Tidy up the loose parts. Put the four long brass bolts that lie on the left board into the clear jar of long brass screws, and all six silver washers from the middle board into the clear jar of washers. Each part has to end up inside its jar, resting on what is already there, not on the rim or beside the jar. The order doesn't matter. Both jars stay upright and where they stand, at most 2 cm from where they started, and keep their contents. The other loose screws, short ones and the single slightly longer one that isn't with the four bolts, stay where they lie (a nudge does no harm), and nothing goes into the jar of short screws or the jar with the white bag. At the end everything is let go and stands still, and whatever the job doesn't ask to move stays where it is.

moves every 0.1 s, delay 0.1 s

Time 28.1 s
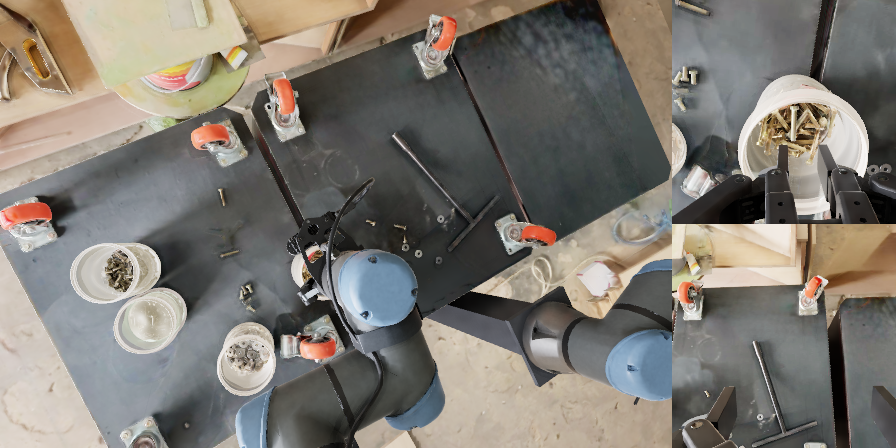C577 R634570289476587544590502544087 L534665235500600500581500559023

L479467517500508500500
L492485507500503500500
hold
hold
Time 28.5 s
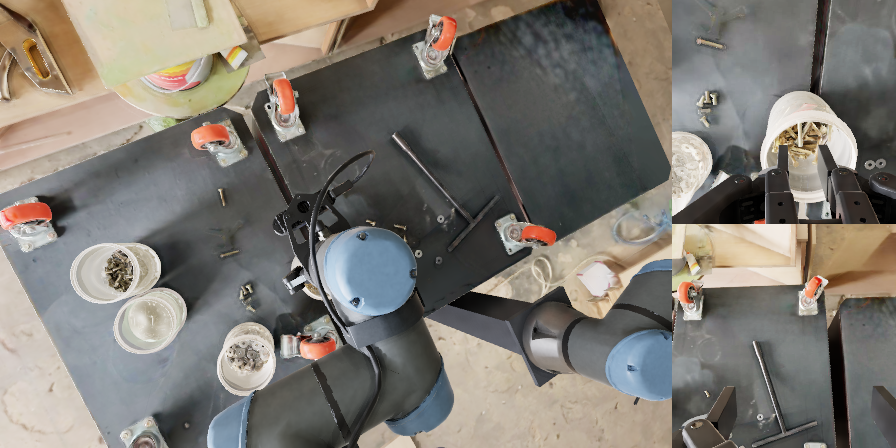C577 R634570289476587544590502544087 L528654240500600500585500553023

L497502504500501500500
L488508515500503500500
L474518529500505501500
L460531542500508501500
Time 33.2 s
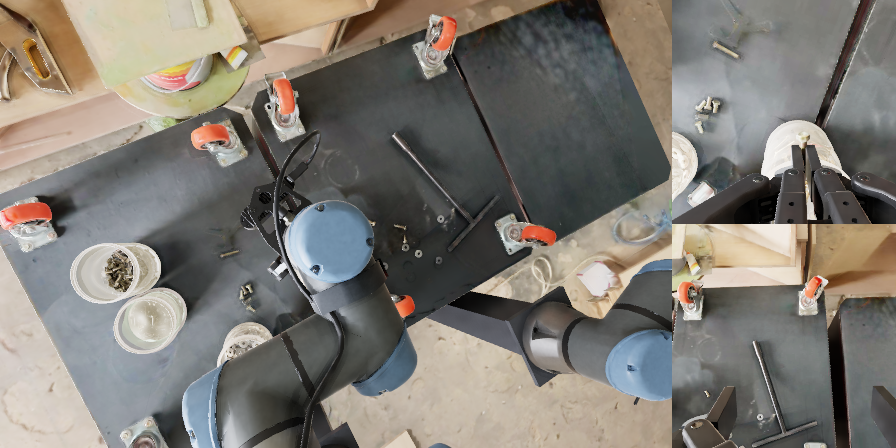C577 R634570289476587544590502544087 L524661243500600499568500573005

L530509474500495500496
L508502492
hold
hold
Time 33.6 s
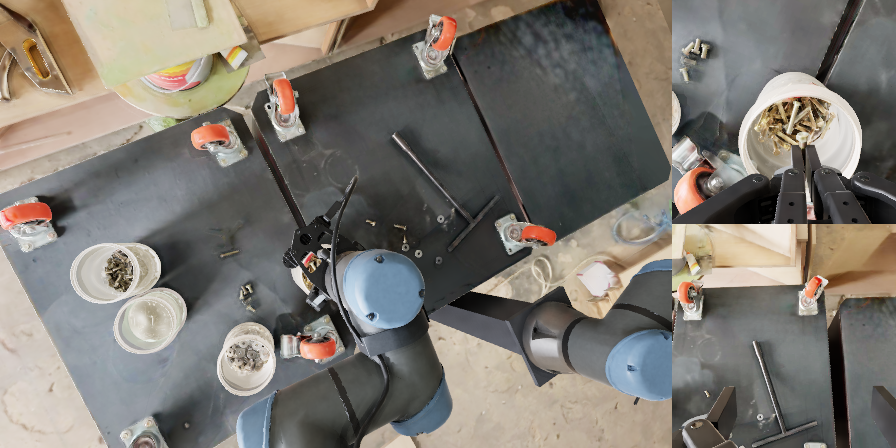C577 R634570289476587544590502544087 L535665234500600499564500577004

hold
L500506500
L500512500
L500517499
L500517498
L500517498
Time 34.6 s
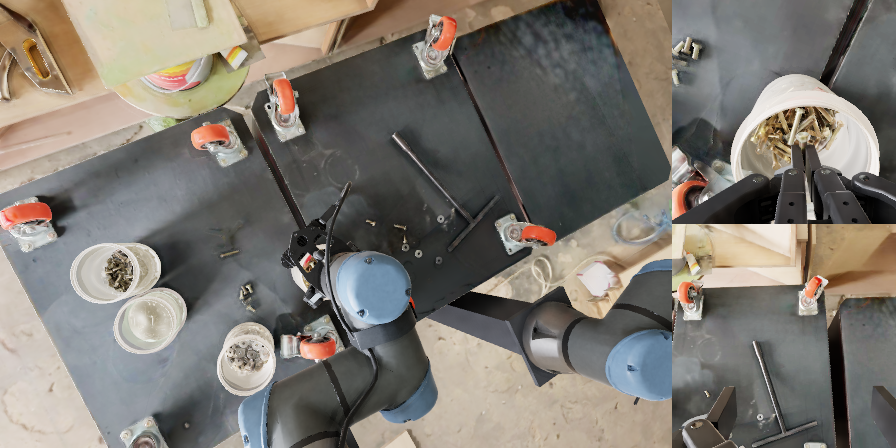C577 R634570289476587544590502544087 L535674234500600500564500577004

L500517499
L500518499
L501512499
L501506500500500500514
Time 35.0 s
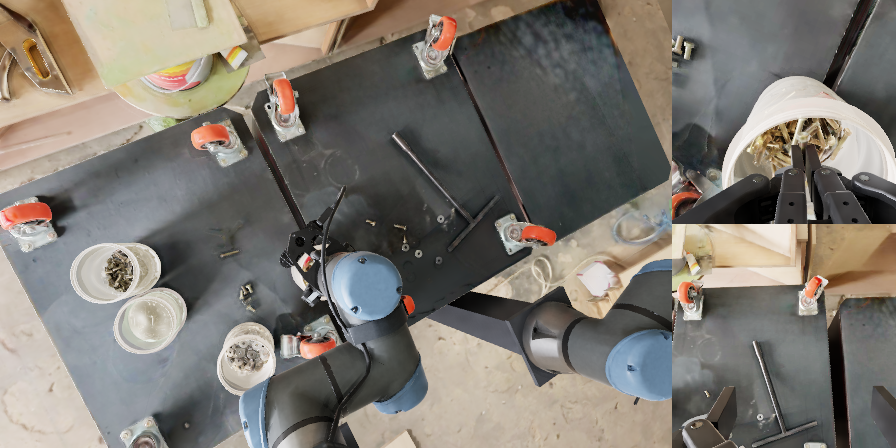C577 R634570289476587544590502544087 L535679234500600500564500577004

L500501500500500500505
L500500500500501500505
L500500499500501500494
L500489499
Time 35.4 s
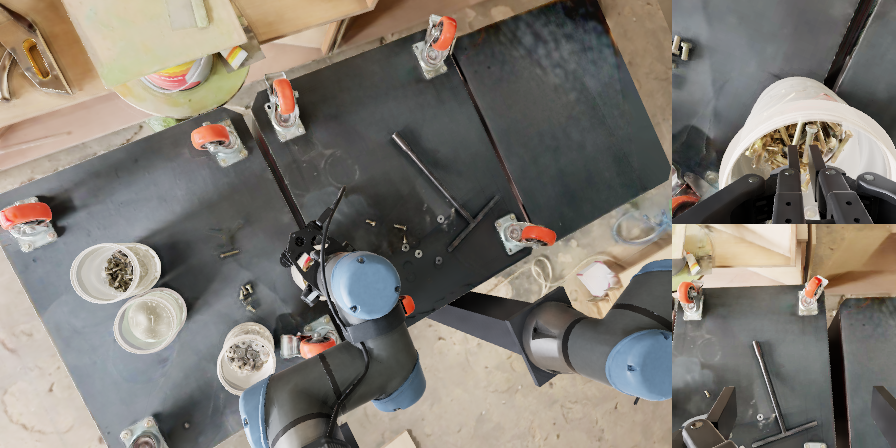C577 R634570289476587544590502544087 L535680234500600500564500576009

L500477500
L497457502500500500514
L494446503500500500514
L480442505501492500512
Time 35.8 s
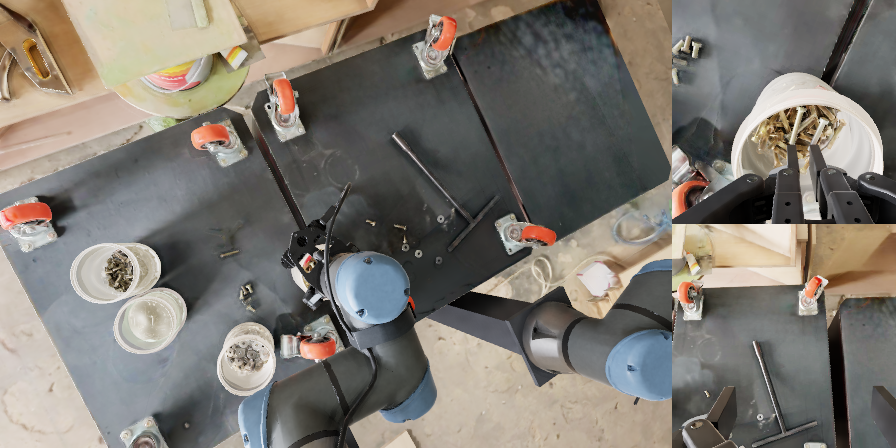C577 R634570289476587544590502544087 L534671234500600499565500576017

L468445507501484501500
L473466506501486501500
L488484503500494500500
hold
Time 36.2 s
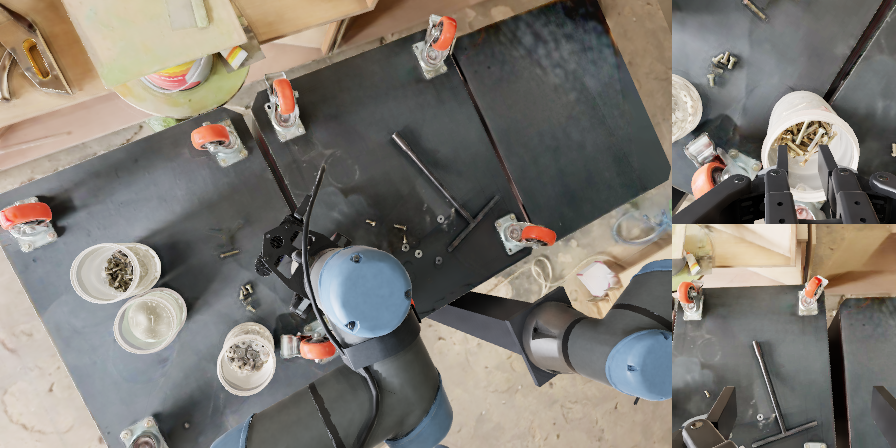C577 R634570289476587544590502544087 L526654235500600500553500585023

hold
hold
L495504504500497501500
L483517511500490500500
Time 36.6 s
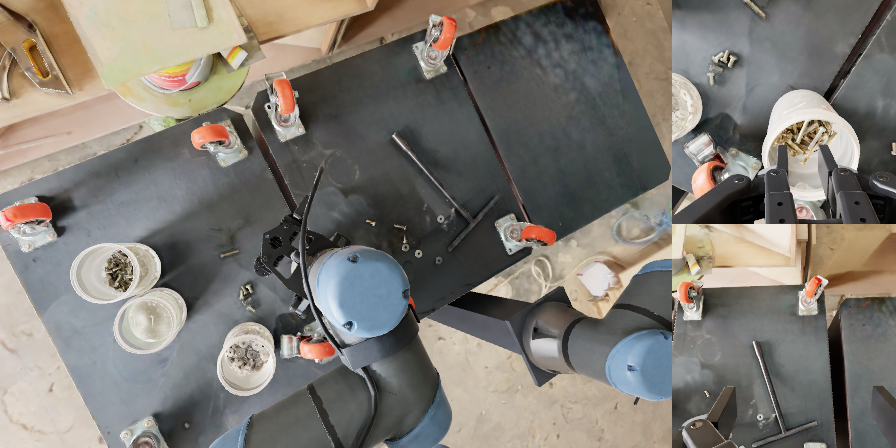C577 R634570289476587544590502544087 L526654235500600500553500585023

L466537519500480500500
L450555522500471500500
L442570520500464500500
L439578514500461500500
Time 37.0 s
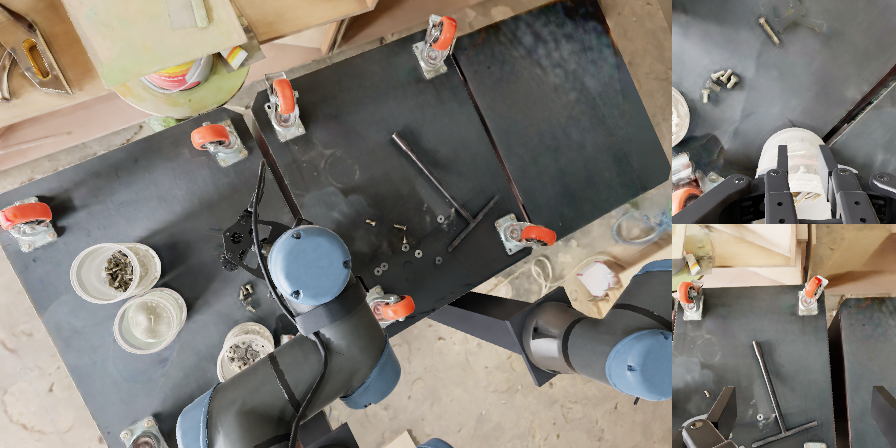C577 R634570289476587544590502544087 L513669242500600500529500596023

L442580506500462500500
L449574499500466500500
L461561494500472500500
L476540494500482500500
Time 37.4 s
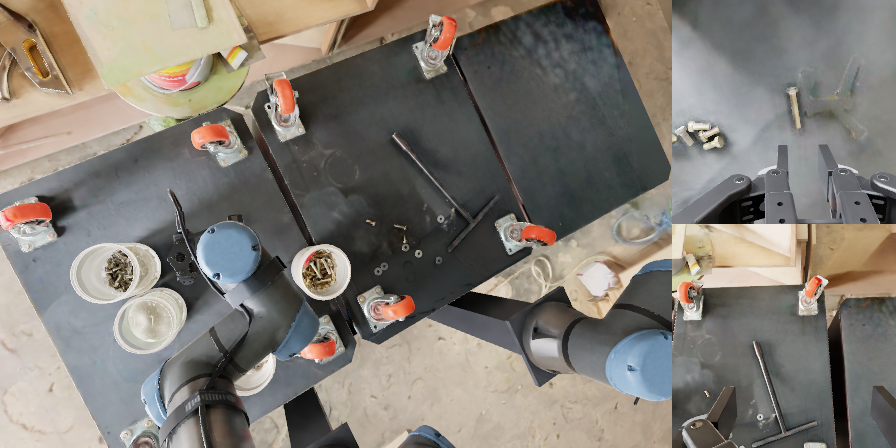C577 R634570289476587544590502544087 L493696243500600500483500599023

L490518497500492500500
L497504499
L500500500
hold
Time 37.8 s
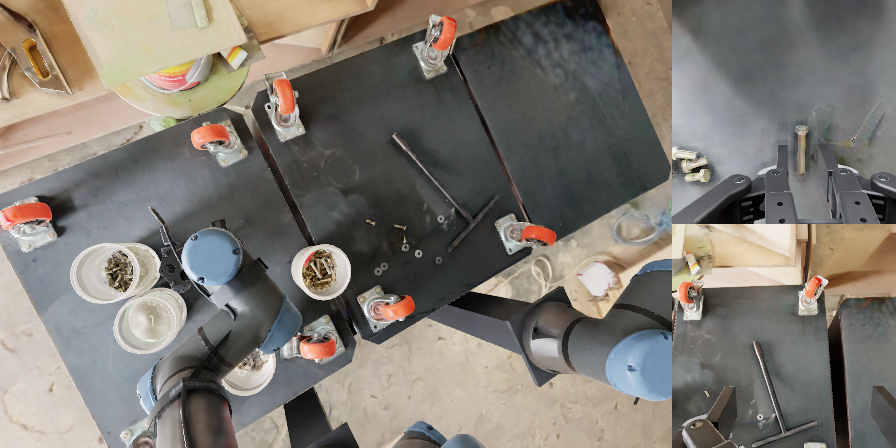C577 R634570289476587544590502544087 L489703242500600500472500596023

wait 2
L500503500
L500505500
L501508499
L501507500
L501506500
L500505500
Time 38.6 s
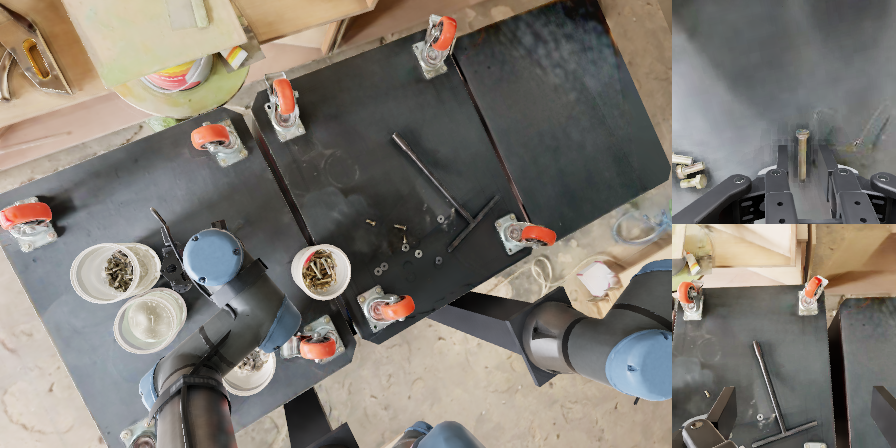C577 R634570289476587544590502544087 L489706242500600500472500596023

L500503500500500500477
L500501500500499500477
L500500500500500500479
L500500500500500500495
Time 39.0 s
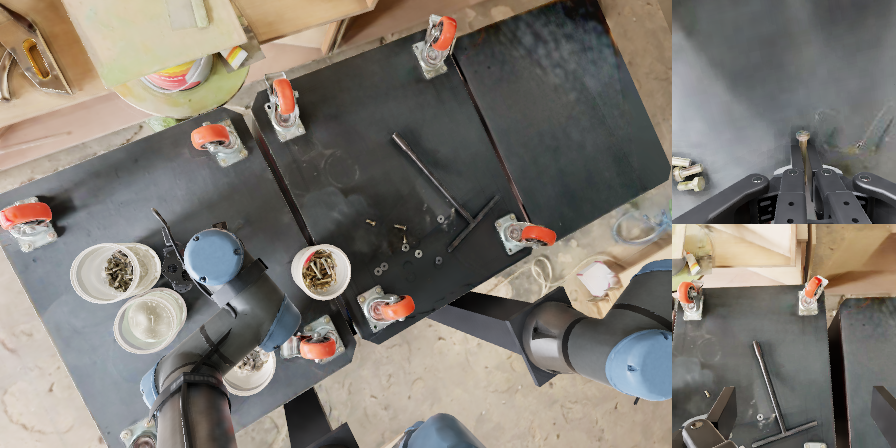C577 R634570289476587544590502544087 L489706242500600500472500596005

L500490500
L500480500
L502460500
L504448499
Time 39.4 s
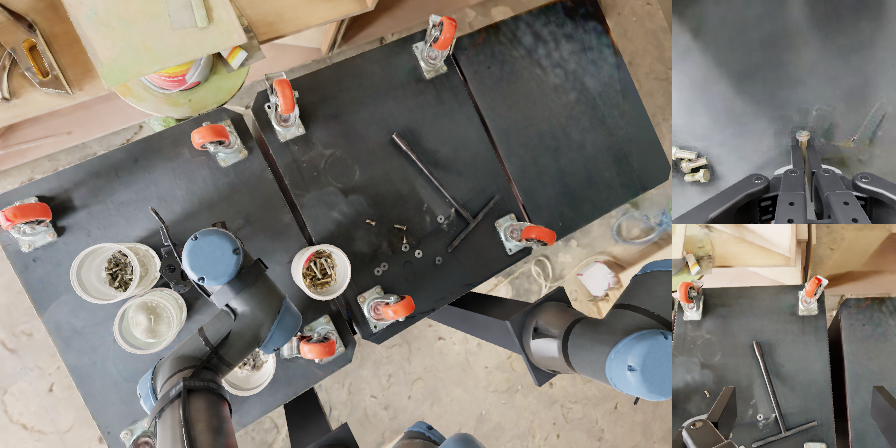C577 R634570289476587544590502544087 L489702242500600500472500596005

L511437498
L517437497
L526438496
L532441494
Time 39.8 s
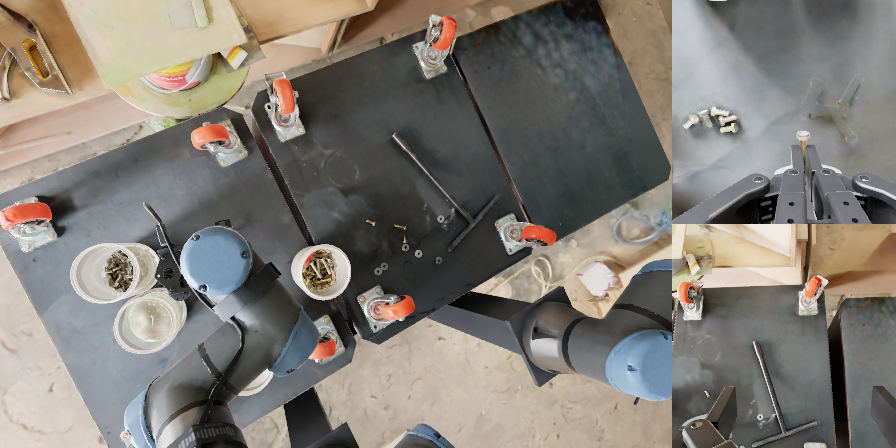C577 R634570289476587544590502544087 L494681241500600500472500596005

L541448492
L548454490
L533473494
L514488497
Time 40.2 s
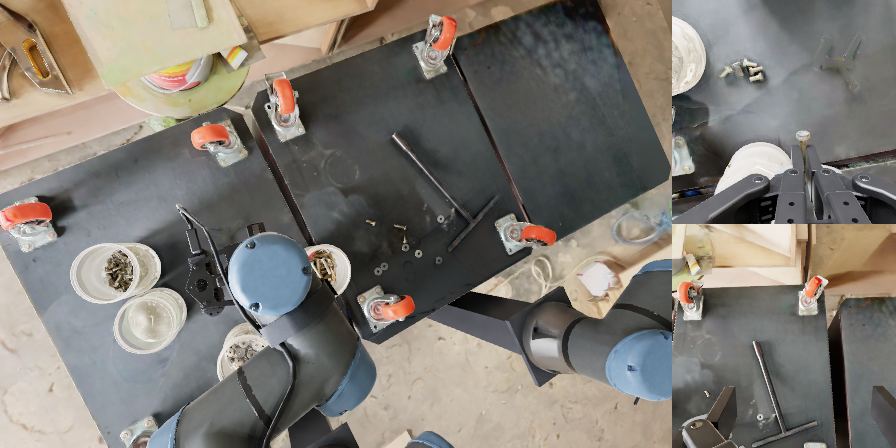C577 R634570289476587544590502544087 L508662239500600500472500596005

hold
hold
L516502499
L551508494
L582513486
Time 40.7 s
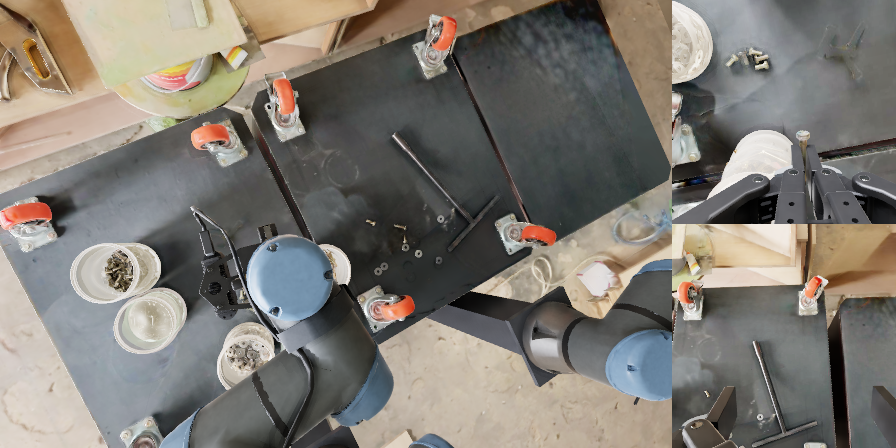C577 R634570289476587544590502544087 L513661238500600500472500596005

L575512483
L540506489
L510501496
hold
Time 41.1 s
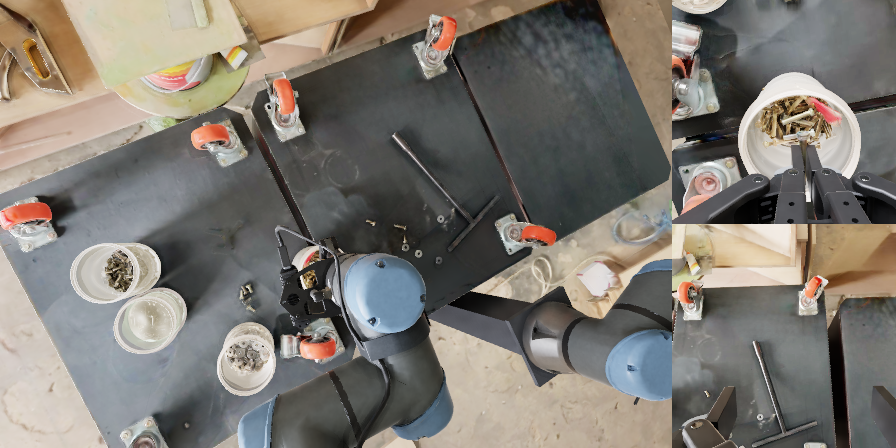C577 R634570289476587544590502544087 L535665234500600500472500596005

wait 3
L500506499
L500512500
L500517500
L500517500
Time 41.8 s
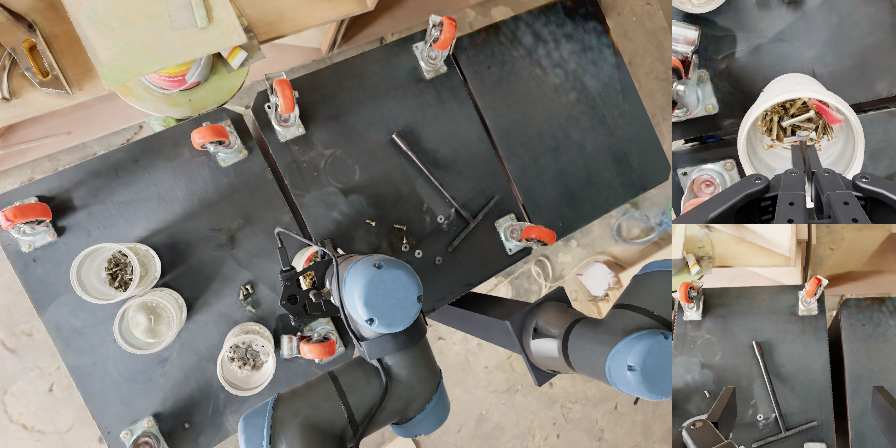C577 R634570289476587544590502544087 L535667234500600500472500596005

L500517499
L500517499
L500517499
L500517500
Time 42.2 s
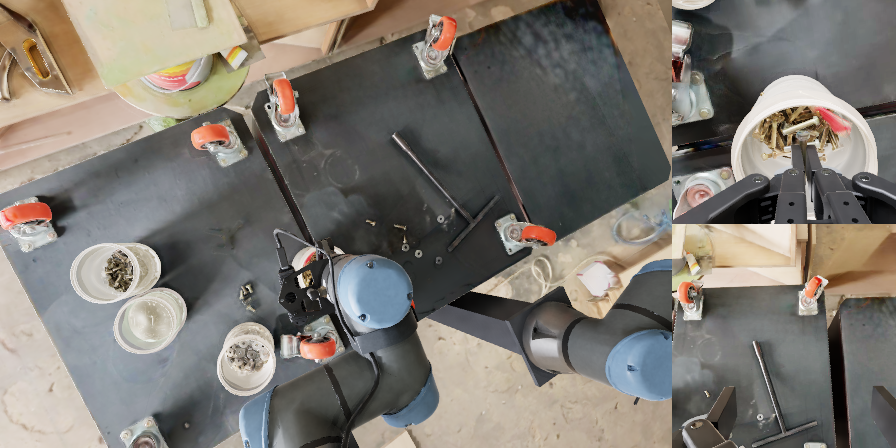C577 R634570289476587544590502544087 L535673234500600500472500596005

L500517500
L500517500
L501511500500500500514
L500504500500500500505
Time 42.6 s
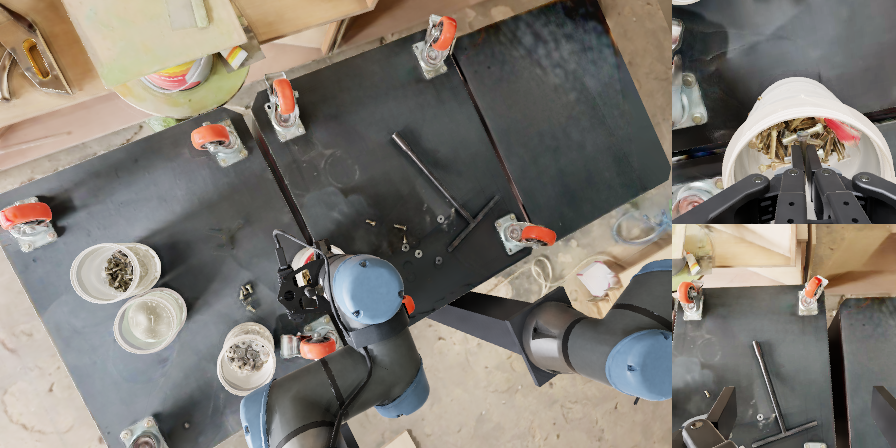C577 R634570289476587544590502544087 L535679234500600500472500596005

L500499500500500500505
L500499500500500500494
L500488500
L500477500
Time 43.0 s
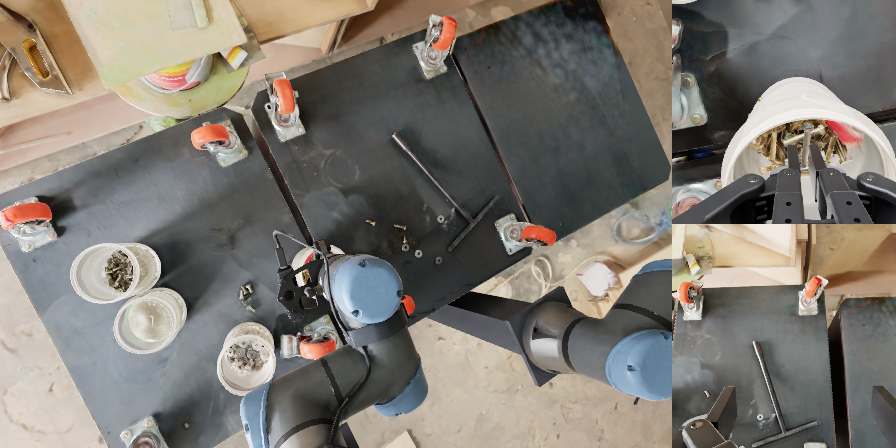C577 R634570289476587544590502544087 L535679233500600500472500596010

L503457503500500500515
L505447504500500500515
L518441509500500500514
L529445512
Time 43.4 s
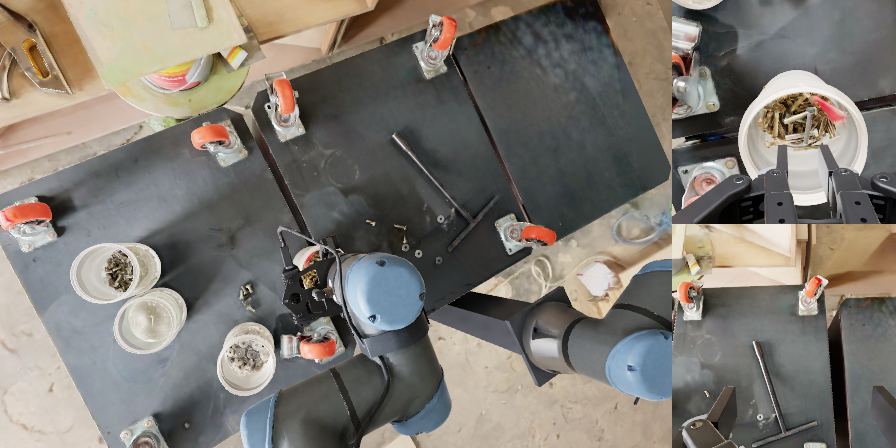C577 R634570289476587544590502544087 L536664234500600500472500596024

L525466511
L511486505
hold
hold
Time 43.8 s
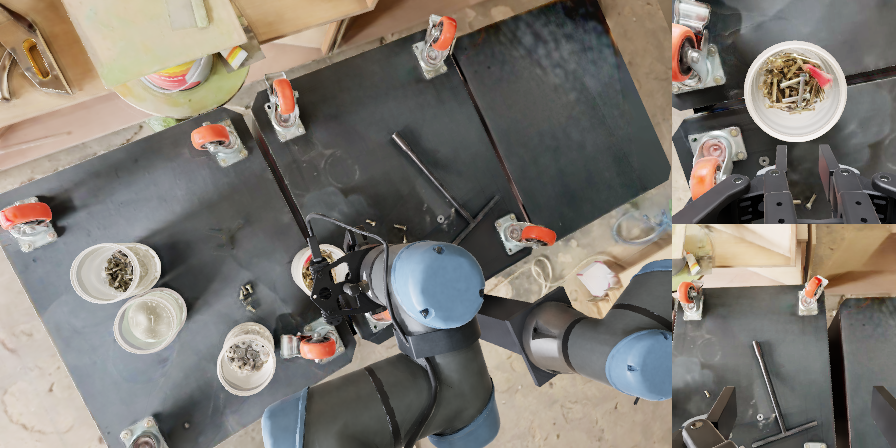C577 R634570289476587544590502544087 L543653237500600500472500596025

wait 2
L503502505
L513508517
L530517534
L549528548
L568541554
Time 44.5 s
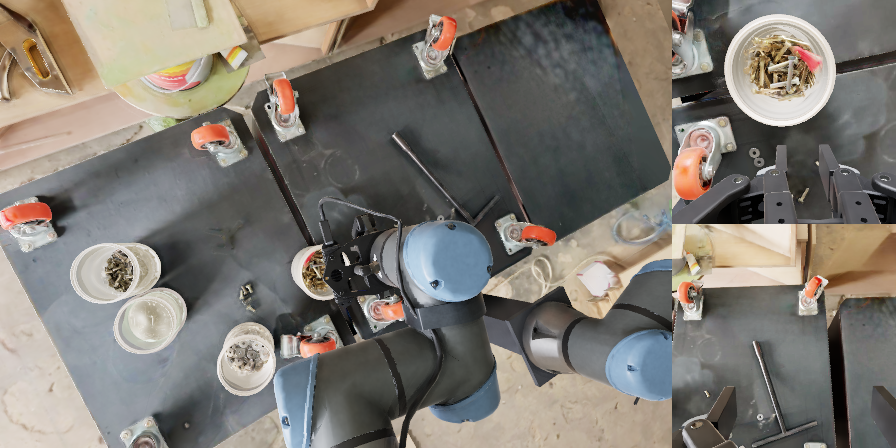C577 R634570289476587544590502544087 L550657244500600500472500596025

L585554553
L599566546
L605574534
L604576520
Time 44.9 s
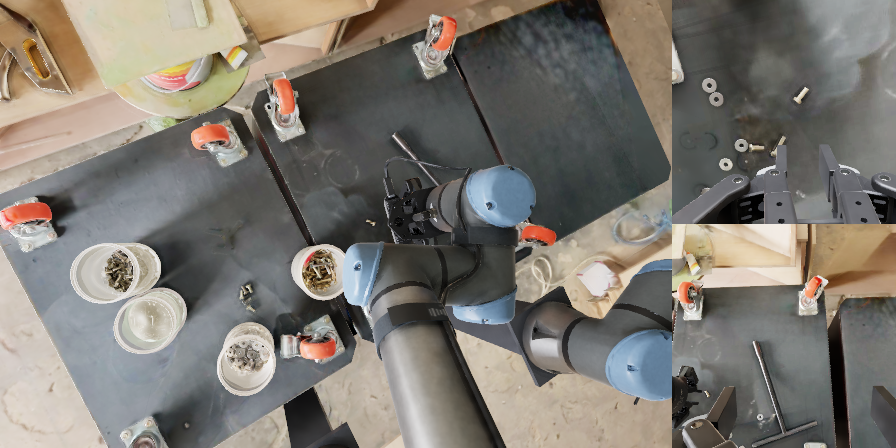C577 R634570289476587544590502544087 L580678262500600500472500596025

L593571507
L575558498
L548539495
L522518497
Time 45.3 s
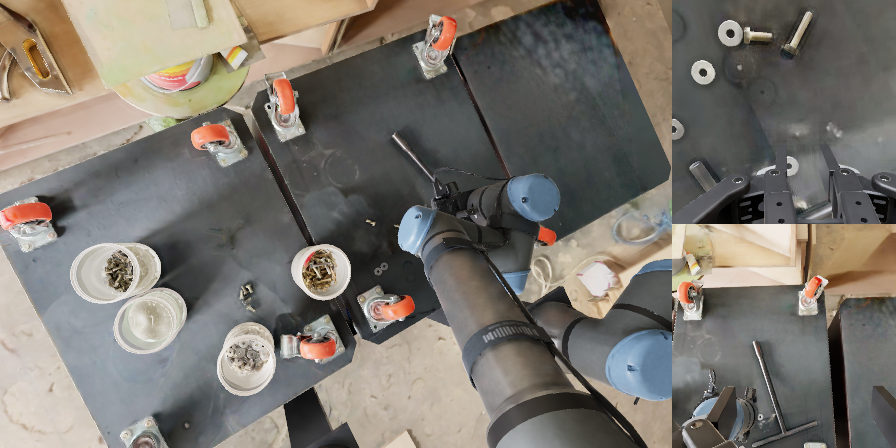C577 R634570289476587544590502544087 L612702265500600500472500596025

L505504500
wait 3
L501500501
L501501500
L501502500
L501503499
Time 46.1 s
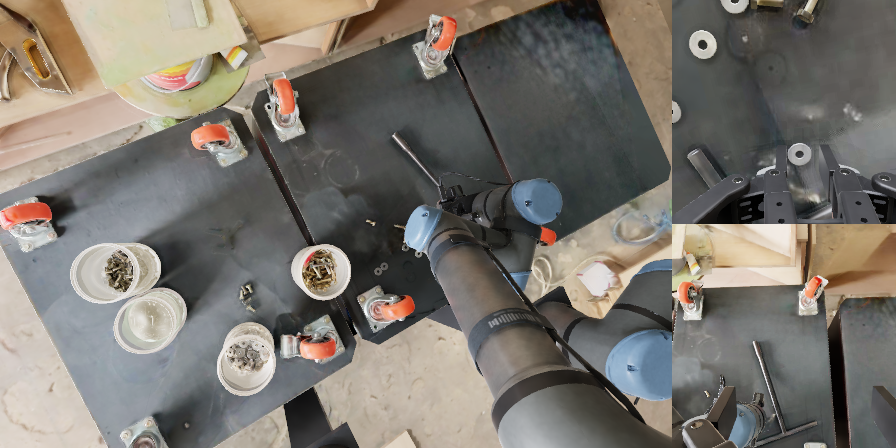C577 R634570289476587544590502544087 L615705265500600500472500596025

L501503498
L501503498
L501504498
L501505498
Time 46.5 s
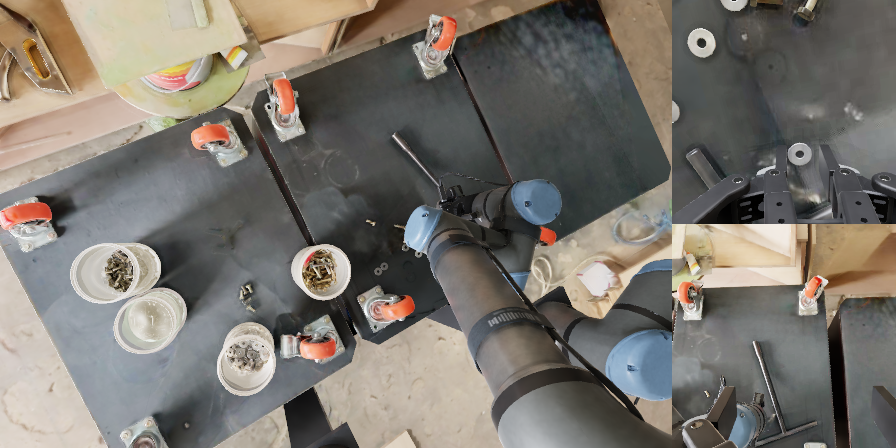C577 R634570289476587544590502544087 L615705265500600500472500596025

L500504498
L500503499
L500502499
L500502499
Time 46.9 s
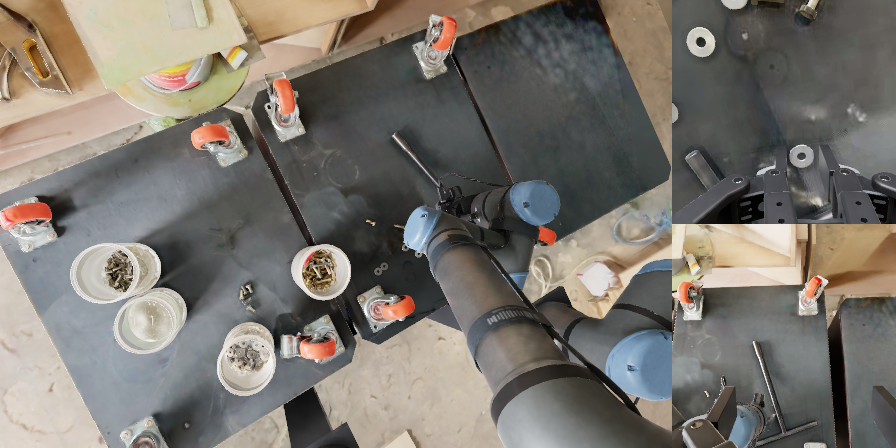C577 R634570289476587544590502544087 L615706265500600500472500596025

L500502499
L500502499
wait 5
L500501500
hold
hold
hold
hold
L500500500
L500499500
L500499500500500500490
L500498500500500500490
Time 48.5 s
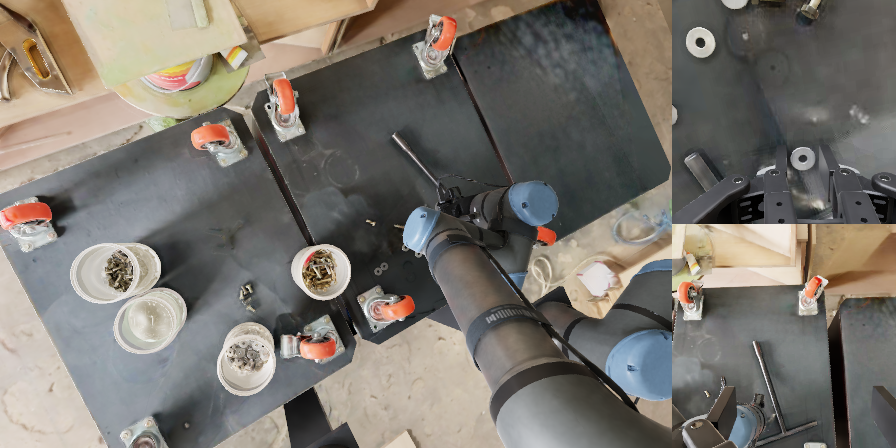C577 R634570289476587544590502544087 L615707264500600500472500596025

L500498500500500500491
L500498500
L500489501500500500483
L500480501500500500483
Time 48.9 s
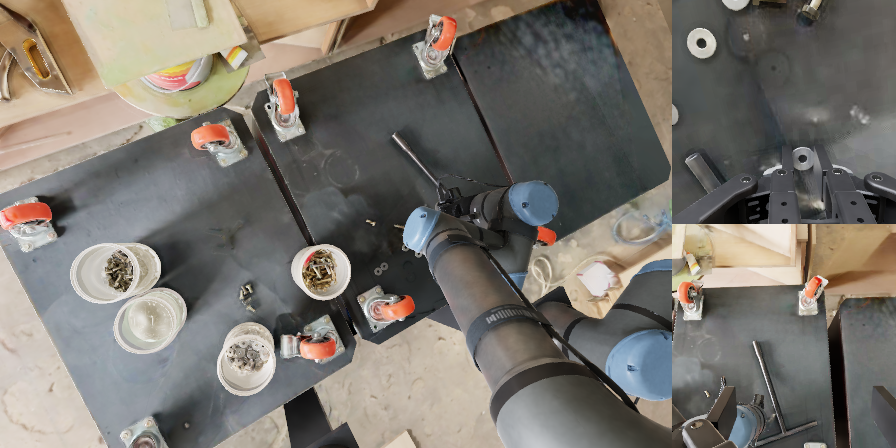C577 R634570289476587544590502544087 L615706264500600499472500596017

L496461503501500500483
L492448504
L481439508
L473440510
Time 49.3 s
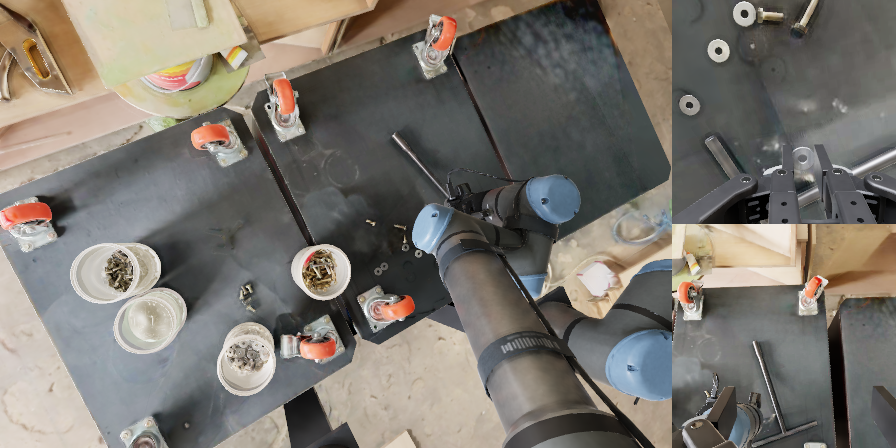C577 R634570289476587544590502544087 L614693265500600500472500596017

L462444514
L458447516
L452453518
L450456519
